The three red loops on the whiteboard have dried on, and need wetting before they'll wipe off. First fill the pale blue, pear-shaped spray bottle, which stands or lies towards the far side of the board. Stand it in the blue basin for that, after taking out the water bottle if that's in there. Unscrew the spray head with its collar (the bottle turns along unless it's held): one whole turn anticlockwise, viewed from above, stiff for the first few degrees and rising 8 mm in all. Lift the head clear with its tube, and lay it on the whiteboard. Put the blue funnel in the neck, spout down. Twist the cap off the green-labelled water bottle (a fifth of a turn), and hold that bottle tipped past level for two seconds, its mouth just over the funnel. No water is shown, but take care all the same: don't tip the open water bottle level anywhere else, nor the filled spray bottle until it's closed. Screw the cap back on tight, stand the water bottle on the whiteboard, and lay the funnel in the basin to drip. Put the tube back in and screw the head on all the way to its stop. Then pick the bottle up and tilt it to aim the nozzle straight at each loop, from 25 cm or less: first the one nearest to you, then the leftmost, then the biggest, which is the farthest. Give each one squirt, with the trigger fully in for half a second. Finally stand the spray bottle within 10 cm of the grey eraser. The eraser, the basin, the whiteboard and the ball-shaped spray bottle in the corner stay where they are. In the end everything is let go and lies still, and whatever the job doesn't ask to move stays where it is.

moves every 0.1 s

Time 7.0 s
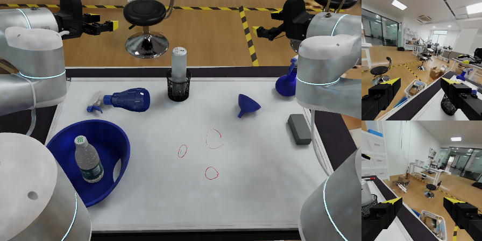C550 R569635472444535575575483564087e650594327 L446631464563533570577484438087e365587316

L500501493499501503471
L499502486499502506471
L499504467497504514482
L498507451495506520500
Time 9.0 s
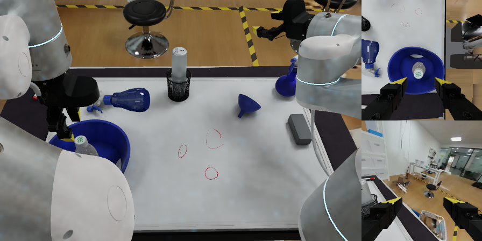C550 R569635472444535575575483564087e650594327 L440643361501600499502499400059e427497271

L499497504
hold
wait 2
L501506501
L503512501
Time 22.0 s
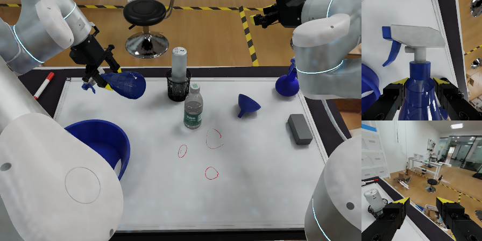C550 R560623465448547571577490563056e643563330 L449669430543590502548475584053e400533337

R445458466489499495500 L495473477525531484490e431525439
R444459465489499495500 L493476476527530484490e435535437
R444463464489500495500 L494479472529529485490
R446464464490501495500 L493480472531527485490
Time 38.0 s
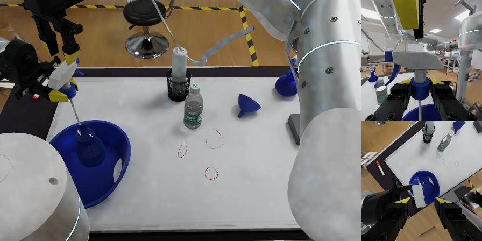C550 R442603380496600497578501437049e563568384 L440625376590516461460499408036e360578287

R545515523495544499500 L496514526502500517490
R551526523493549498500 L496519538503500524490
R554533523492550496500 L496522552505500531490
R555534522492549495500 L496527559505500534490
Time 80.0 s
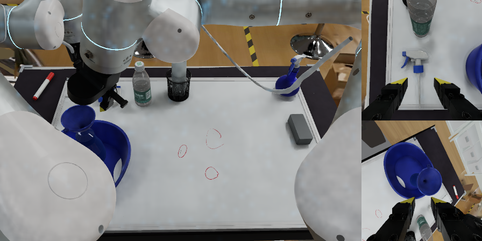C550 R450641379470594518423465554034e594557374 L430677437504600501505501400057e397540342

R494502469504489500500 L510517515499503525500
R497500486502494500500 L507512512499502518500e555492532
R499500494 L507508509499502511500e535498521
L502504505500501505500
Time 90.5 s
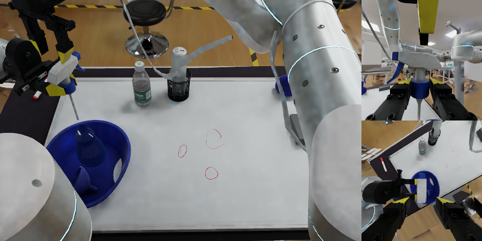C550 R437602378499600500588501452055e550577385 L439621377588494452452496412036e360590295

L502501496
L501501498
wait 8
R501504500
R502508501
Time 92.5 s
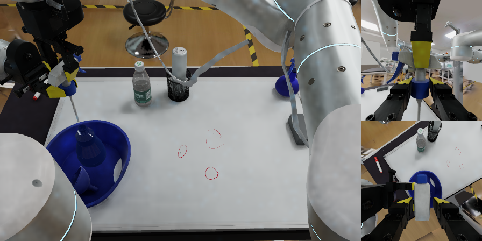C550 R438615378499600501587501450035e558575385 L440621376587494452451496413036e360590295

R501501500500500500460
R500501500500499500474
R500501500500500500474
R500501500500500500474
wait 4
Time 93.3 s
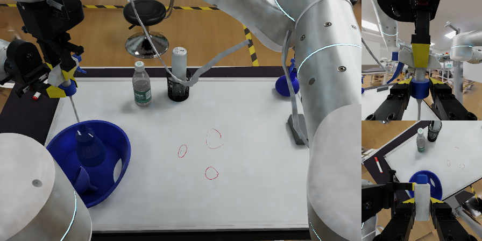C550 R438615378498600501587502450026e558575385 L440621376587494451451496413036e360590295

L500500501501500500523
L500500501501500500523
L500500500500500500520
hold
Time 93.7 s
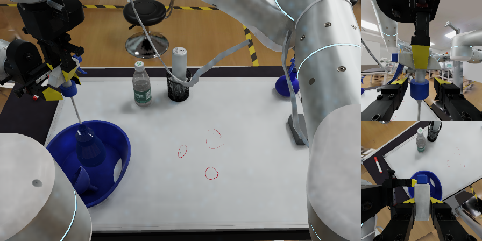C550 R438616379499600501587501450026e558575385 L440621376587494451451496413057e360590295

hold
hold
hold
L497500502500500500517
L493500504500500500517
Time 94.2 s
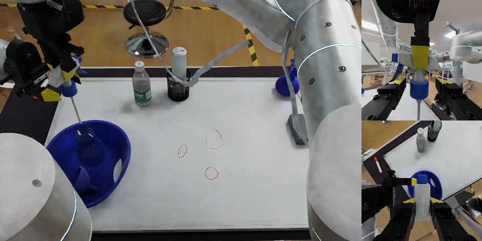C550 R438616379499600501587501450026e558575385 L439621376587494451451496413068e360590295

L483503510501499501509
L476506516
L472519519502497503500
L472532519502497504500
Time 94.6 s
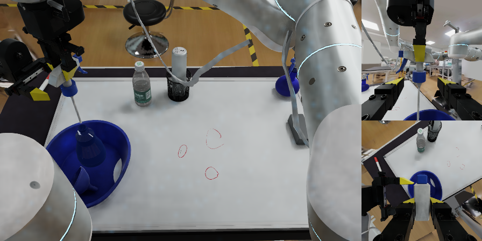C550 R438616379499600501587501450026e558575385 L431626380588497452452497412073e361591299

L480548512503496504500
L488560507504495505500
R500501499 L496565499503495506500
L501566497503495506500
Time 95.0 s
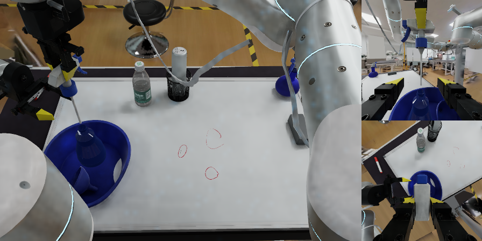C550 R438616378499600501587501450026e558575385 L427649383590507458458499409073e361598300

L502559495503496504500
R501502500 L502553494502496504500
R501502501 L500537497501497503500
R501501501 L499524497
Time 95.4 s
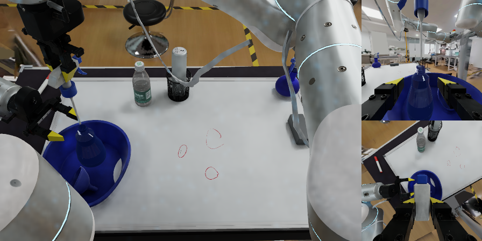C550 R438616378498600500587502450026e558575385 L428667381592513462462500408073e361604298

L499512500
L500505500
hold
hold
R500501501 L503501499
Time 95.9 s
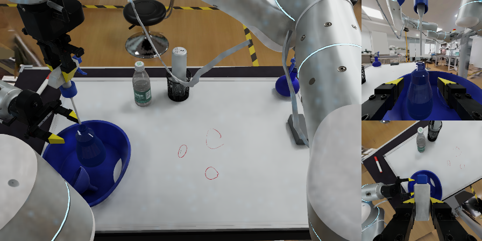C550 R438616378499600500587502450026e558575385 L427669381592513462462500407073e362605298

R500502501 L506501498
R500503501501500499490 L513502495
R500504501 L517502492
R500504500 L521502489
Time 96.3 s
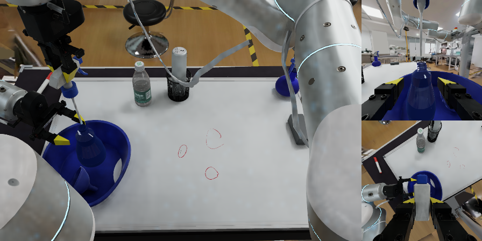C550 R438617379499600501587501450026e558575385 L432669380592513463463500407073e361605296

R499503500 L523503488
R500502500 L522502488
L520502489
L514501492
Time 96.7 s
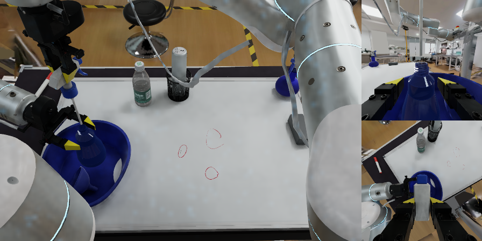C550 R438617379499600501587501450026e558575385 L439670377592513463462500407073e361606293

L510501494
L505500497
L502500498
hold
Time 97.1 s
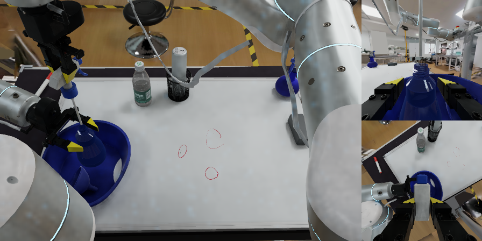C550 R438617378499600501587501450026e558575385 L441670376592513462462500408073e361607293

hold
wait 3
L500500500501500501460
L500500500501500501460
L500499500500500500460
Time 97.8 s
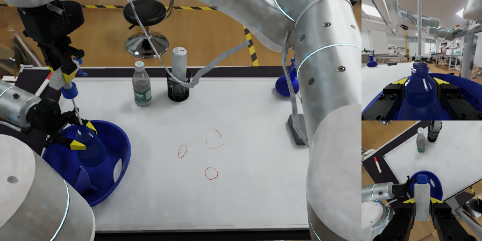C550 R438617378499600501587501450026e558575385 L441671375592514462462500408053e361607292

L499499501500500500460
L499499501500500500460
L499499501500500500460
L500497501
L500496501
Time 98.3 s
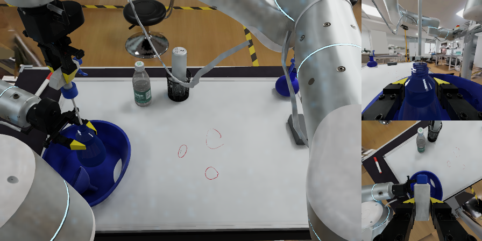C550 R438617378499600501587501450026e558575385 L441671375592514462462500407053e361606292

L500493500
L500490500
L500489501
L500489501
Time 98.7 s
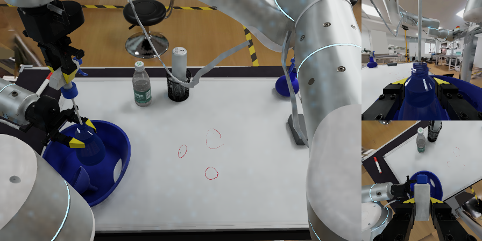C550 R438617378499600501587501450026e558575385 L441668375592514462462499407053e361605292

L500490501
L500492501
L500495501
L500497500
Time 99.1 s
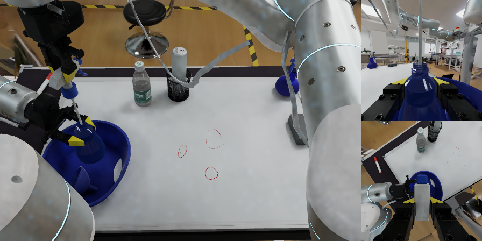C550 R438617378499600501587501450026e558575385 L442666375592514462462500408053e361604291

L500497500
L500498500
L500498501
L499498501
L499498501
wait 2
R500502500
R500504500
R500510500
R500515500
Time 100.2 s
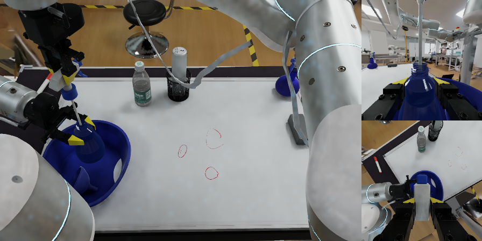C550 R438620379499600501587502450026e559575385 L441666375592514462462500408053e361604291

R502524500
R502529500
R504534500
R504536500
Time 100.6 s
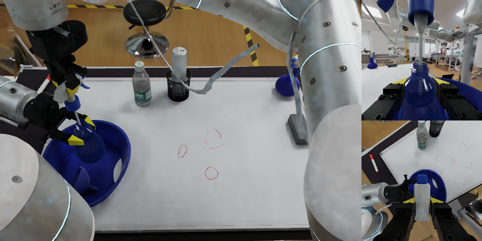C550 R437630379498600502587502450026e561575385 L441666375592514462462500408053e361604291

R504534500
R504530499
R503520499
R502513499
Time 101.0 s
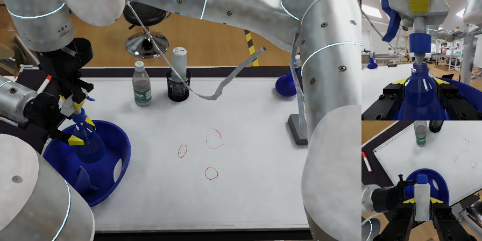C550 R438640379499600502587501450026e563574385 L441666375592514462462500408053e361604291

R501506500
R500502500
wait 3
R500500499
R500501500
R499504499
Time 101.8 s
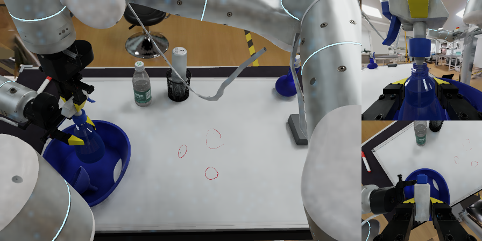C550 R438642379499600502587501450026e563574385 L441666375592514462462500408053e361604291

R499506499
R500508499
R499509498501500499490
R500511498
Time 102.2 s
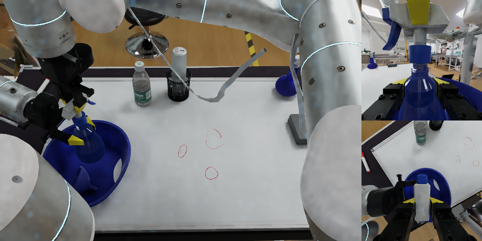C550 R438644379499600502587502450026e563574385 L441666375592514462462500408053e361604291

R500512498
R501511499
R500509499
R501507499
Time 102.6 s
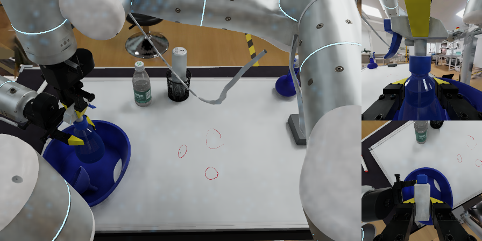C550 R437647379500600503587502450026e562575385 L441666375592514462462500407053e361604291

R501506499
R501505499500503499490
R501504499500505499490
R501504498500511499490
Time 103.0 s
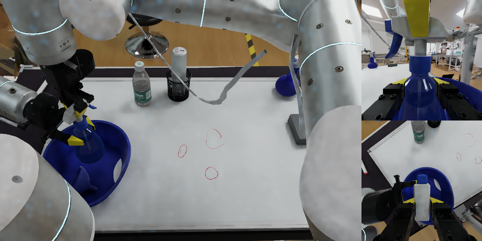C550 R437648379499600502583502444026e562575385 L441666375592514462462500407053e361604291

R502504498500516499490
R502504498499519499490
R502504498499522499490
R501504499500525499490 L501499500500499500490
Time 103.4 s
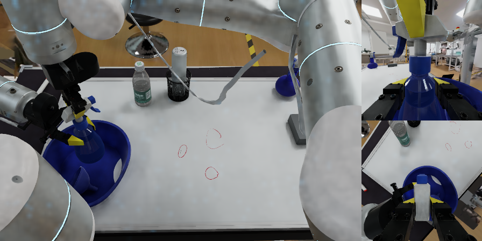C550 R438648378500600502561501421026e562575385 L441666375592514463462500407053e361604290

R501505498500526499490 L501499500500497500490
R501504498500532499490 L501499500500494500490
R501504497500539499490 L501499501500492499490
R501504497500545499490 L501499500501490499490
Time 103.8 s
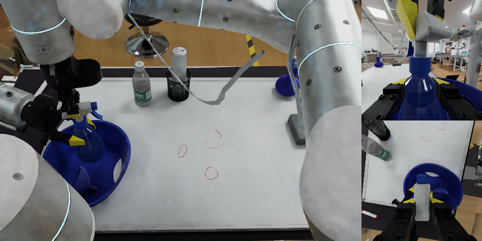C550 R438648378501600502510502401026e561575385 L441666376595514471471500404053e361604285

R501504497500548499490 L501499500501488499490
R500503497499549500490 L501498499500487499490
R500503497499550500490 L500498499500487499490
R501503498500550499490 L501499500500488500490
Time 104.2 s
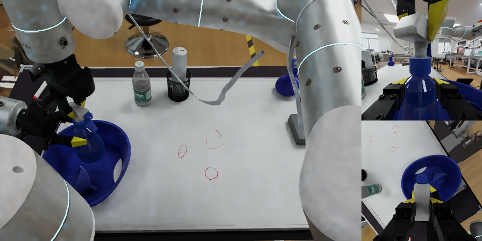C550 R438648378501600500438501422026e561575385 L441666377598514488488500401053e361606272

R501503498500550499490 L501499500500488500490
R500503498500550499490 L501499499500488500490
R500503498499550499490 L501499499500487499490
R501503498499549500490 L501500499500487499490
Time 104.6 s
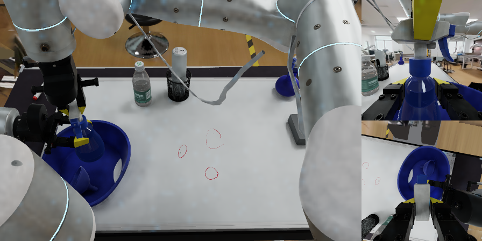C550 R437648378501600498401501488026e562575385 L441665378599514506506501400053e364608260

R501504499500550500490 L501500498500488499490
R502504499500550499490 L502500498500488500490
R502503499500549499490 L501500499500488500490
R502503499500549499490 L501500498500488499490
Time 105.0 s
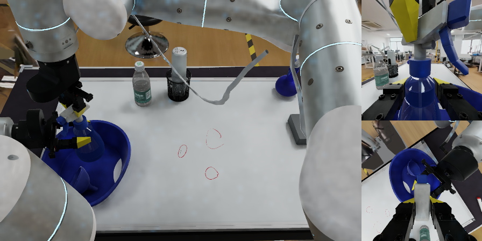C550 R436648378499600498421500561026e563575385 L441665379596514523523501403053e368610248

R502504499500550499490 L501501498499488499490
R502504500499550499490 L501501499499487500490e511499474
R503504500500549499490 L500501499500487500490e511497476
R503503499500550499490 L501501498500488500490
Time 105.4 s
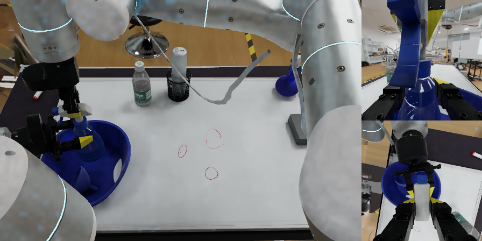C550 R436649378498600499488501599026e564574385 L441665380591514540540501408053e373611239

R503503498500549499490 L501501498499488500490
R503503499500549499490 L501501499500487499490
R503502499500550499490 L500500499500487499490
R503502498500549499490 L501501498500488499490e509497484
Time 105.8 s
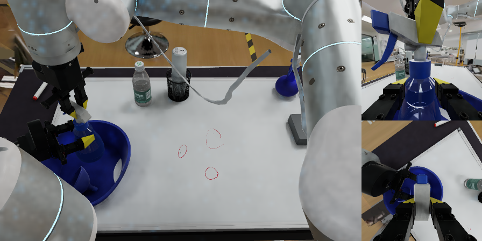C550 R436649379497600500561501579026e564574385 L441665380582513555556501417053e378614230

R503502498500549500490 L500500499500488500490e507494488
R503503498500544499490 L502502498498490500490
R503503498500538499490 L502501497499490499490
R502502499500526499490 L501501498500493500490
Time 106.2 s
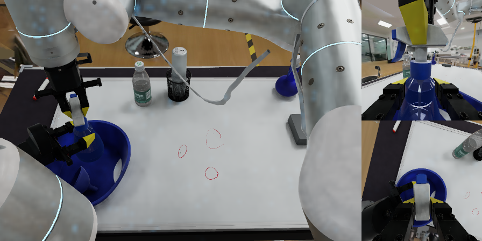C550 R437649378498600502596501529026e564574385 L440665381573513567567500426053e381613226

R501501499500515500490 L502501498500496500490e500495498
R500501500500507500490 Le495492503
L503502498
L502502499
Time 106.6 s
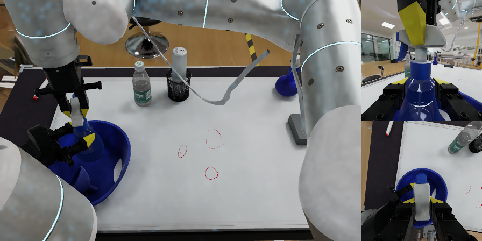C550 R437649378499600502598501519026e563574385 L440665380571513569569501428053e381612226

L502502499
L502501499
L502501499
L502501499
L502501499
L502501499
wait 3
R500500500500500500526
R500500500500500500526
R500499500500500500522
R500499500500500500505 L498501500
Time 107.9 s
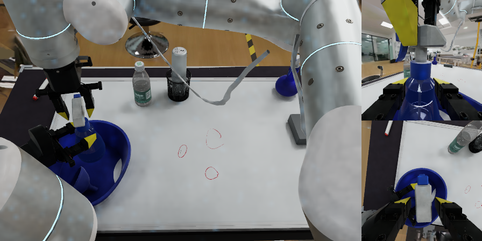C550 R437650378499600502598501519051e563574385 L441665380572513568569501427053e381612226

L498502500
L498502500
L498502500
R500495499500500500535 L498501500
R500491499500500500535 L498501500
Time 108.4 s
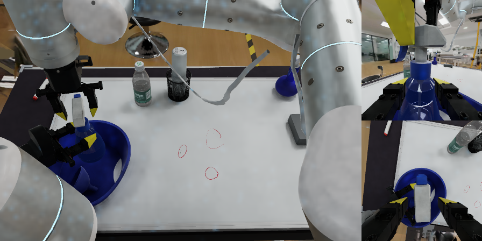C550 R438649378500600502598500519073e563574385 L441665380572513568569501427053e381612226

R498479499500500501522 L498501500
R498469499500500501505 L498501500e494491506
R498461502501497503500 L498501500e492488507
R498458504502495504500 L502500500
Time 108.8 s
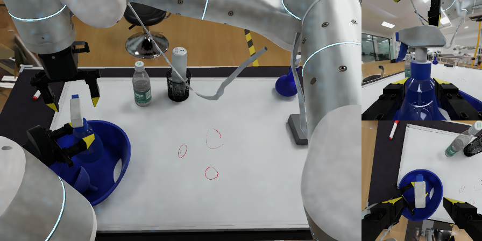C550 R438639379499600502598501522086e565573384 L440666380571513569569501428053e379609227

R506465512507486507500 L504499500
R511471517512477510500
R526484521518470511500 Le494491506
R533493522521466511500 Le493489507
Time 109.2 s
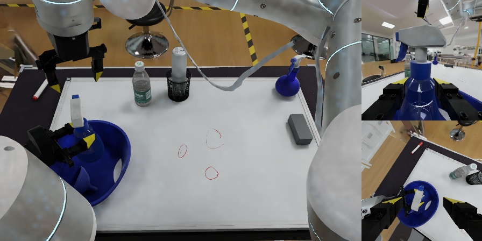C550 R441627387479596518581507558086e581569381 L440666380571513569569501428053e378608228

R544502516524466508500 L503495500
R547506510526467506500 L503491500
R548510500528468504500 L501482500
R548512496529470502500 L500474500e497477499
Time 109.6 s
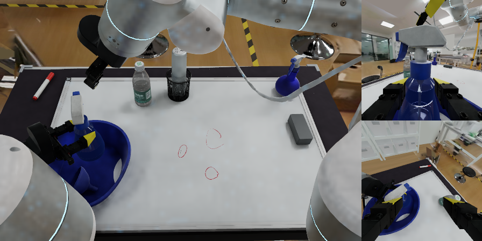C550 R455626393455580539543481588086e611568368 L440661380572513568569500428053e377603229

R548514490531472500500 L500464500500500500490e496467499
R547515488533474500500 L504459499499502500490
R545516483534476498500e548496451 L515459492494506500490
R544517483535479497500e540494453 L521463487489510501490
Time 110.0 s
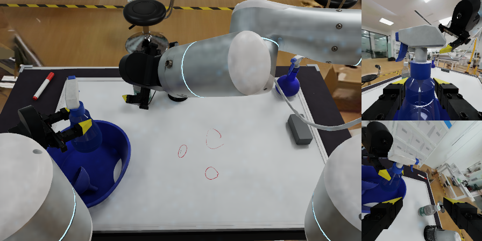C550 R471628390436555554509436576086e632569350 L443647378575517564566494425053e376586231

R542515481537482495500 L536474478483515502490
R541515480538485495500 L548484471478519503490
R539511474540487495500 L556495465475521504490
R540512471541489495500e549616412 L557502464474520505490
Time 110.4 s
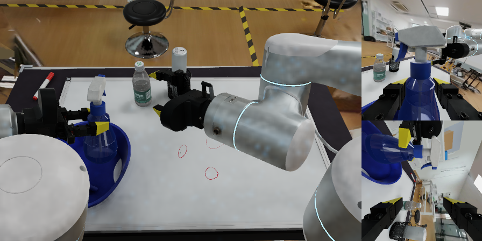C550 R486632383426525562489404525086e646580329 L460641368586535536547469417053e375556245

R542513461536492496500e537665374 L557506462473520507490
R550521461533496499500e514656360 L558507461473520508490
R558531456523501501500e500595366 L558508462474519510490e512452576
R559537457507505503500e496530391 L558507462474519510490e514464580
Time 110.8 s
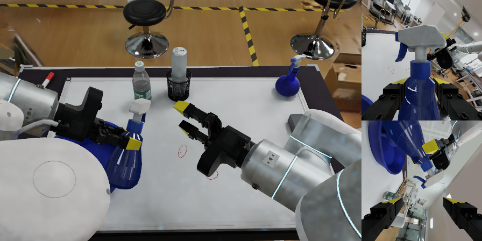C550 R504636366421500561485403480086e654620288 L482644353586551497533440427053e380533272

R551526452502503500500 L558506462475519511490
R544523449498502500500 L557506463476519513490
R536518450498502500500 L553504465479518512490
R529514454497502500500 L548503468482517511490e527494576
